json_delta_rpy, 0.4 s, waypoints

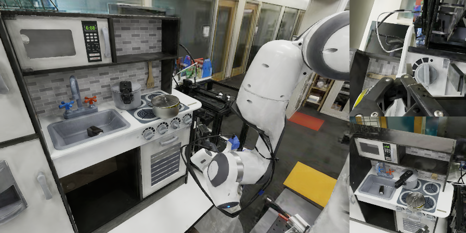R 536 -21 462, 85 -50 17, 9 -18 -98, 54. Camera 91 531 904, 65 -59 -48, -65 -76 5

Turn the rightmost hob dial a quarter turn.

{"done": true}
